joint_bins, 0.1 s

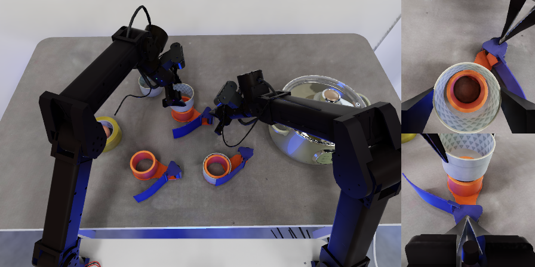R joints 24 116 75 -8 -27 -30, 431 -33 66, 34 65 -68, 89 -45 1, 0. L joints -18 140 134 -69 26 59, 479 66 97, 6 -49 -87, -99 -16 2, 79. Camera -8 -4 687, 51 1 -86, 2 -100 0

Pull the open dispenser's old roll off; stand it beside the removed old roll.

128 128 127 129 128 128 0 128 127 127 129 128 128 110
